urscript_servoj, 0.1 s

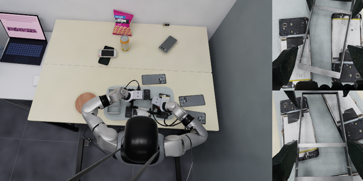R joints -28 -59 36 -22 36 33 37, 238 -53 45, 15 75 -65, 97 -22 -4, 76. L joints -66 53 -62 -13 -39 45 -43, 256 26 63, 1 -58 -82, -100 -2 1, 81. Camera -22 26 1009, 34 1 -94, 7 -100 1
servoj([-0.4869, -1.0250, 0.6199, -0.3766, 0.6270, 0.5719, 0.6420]) # right
rq_move(20) # right
servoj([-1.1527, 0.9200, -1.0737, -0.2319, -0.6820, 0.7833, -0.7589]) # left
rq_move(3) # left

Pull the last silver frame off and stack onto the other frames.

servoj([-0.5767, -1.0037, 0.6674, -0.2614, 0.5646, 0.4868, 0.7814]) # right
rq_move(65) # right
servoj([-1.1391, 0.9810, -1.0540, -0.2586, -0.6948, 0.7469, -0.7905]) # left
rq_move(0) # left
